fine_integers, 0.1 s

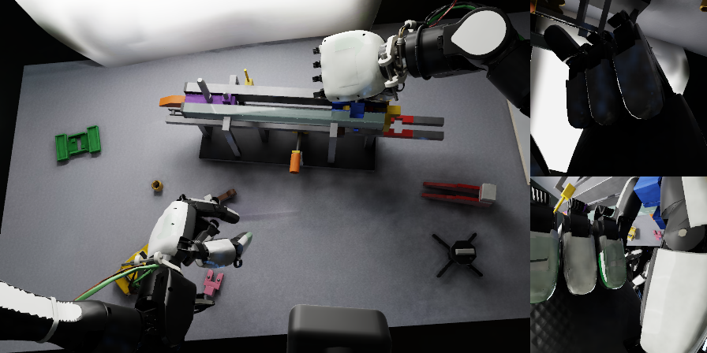R 489 -29 174, -37 -2 -93, -4 -100 4, 20, tips 48 96 68, 50 51 73, 23 76 8, 36 74 -7, 49 74 -22. L 263 149 145, 52 -82 -24, 76 57 -32, 26, tips 27 -105 64, 26 -53 66, 13 -81 2, 28 -79 -10, 44 -78 -23. Camera 142 22 852, 28 12 -95, 7 -99 -11
48877,-2851,17418,30557,-795,-5824,2038,4810,9620,6815,4995,5071,7258,2319,7568,826,3571,7439,-718,4888,7449,-2219,26272,14887,14487,6334,18128,-9294,2581,2675,-10496,6359,2618,-5335,6605,1278,-8068,249,2833,-7934,-1026,4408,-7801,-2298

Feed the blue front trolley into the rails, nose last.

48985,-2505,17521,30577,-852,-5876,0,4812,9652,6820,4998,5041,7269,2325,7569,831,3570,7439,-718,4888,7449,-2220,26275,14861,14486,6355,18144,-9282,3127,2676,-10431,6348,2618,-5341,6603,1280,-8068,252,2840,-7934,-1016,4408,-7801,-2299
